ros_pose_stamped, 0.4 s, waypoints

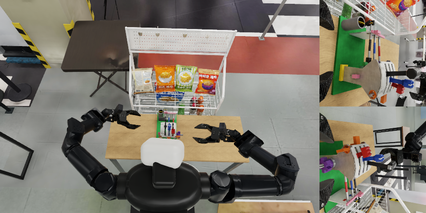R 360 -208 205, 26 89 -37, 96 -27 2, 67. L 475 141 138, 5 -88 -47, -100 -5 0, 80. Camera -112 20 1347, 50 -1 -86, 0 -100 1
right_pose: {position: {x: 0.3602, y: -0.2082, z: 0.2053}, orientation: {x: -0.656, y: -0.506, z: -0.451, w: 0.332}}
right_gripper: {position: 0.0669}
left_pose: {position: {x: 0.4751, y: 0.1412, z: 0.1378}, orientation: {x: 0.621, y: -0.590, z: 0.374, w: 0.355}}
left_gripper: {position: 0.0801}

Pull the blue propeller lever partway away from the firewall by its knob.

right_pose: {position: {x: 0.3548, y: -0.2306, z: 0.1988}, orientation: {x: -0.664, y: -0.483, z: -0.466, w: 0.329}}
right_gripper: {position: 0.0799}
left_pose: {position: {x: 0.4750, y: 0.1412, z: 0.1377}, orientation: {x: 0.621, y: -0.590, z: 0.374, w: 0.355}}
